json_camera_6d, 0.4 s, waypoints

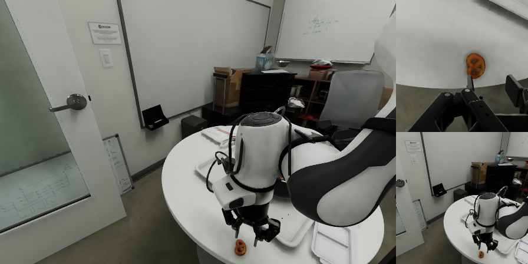R 132 285 448, 4 89 45, 88 18 -43, 47. Camera 532, -1 -88 -47
{"arm": {"position": [0.132, 0.285, 0.448], "rotation": [0.465, -0.412, 0.783, 0.884, 0.178, -0.431], "gripper": 0.047}}

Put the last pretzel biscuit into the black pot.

{"arm": {"position": [0.119, 0.291, 0.456], "rotation": [0.457, -0.419, 0.785, 0.889, 0.202, -0.410], "gripper": 0.047}}
